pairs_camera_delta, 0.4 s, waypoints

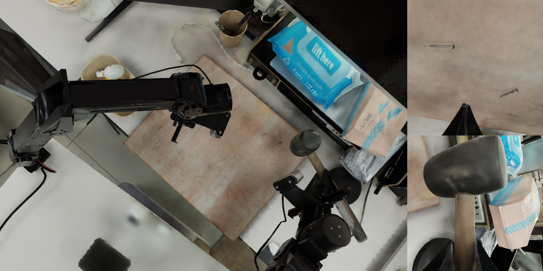R 269 92 876, 33 -70 64, 52 -43 -74, 20. L -45 -59 997, -8 6 99, -41 91 -9, 1. Camera 1022, 0 -18 -98

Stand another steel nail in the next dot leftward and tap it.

R: rotation rx=+0.0 ry=+0.0 rz=+0.1 grip=-20 | L: position x=+23 y=+1 z=-15 rotation rx=-0.9 ry=+8.6 rz=-5.8 grip=-1
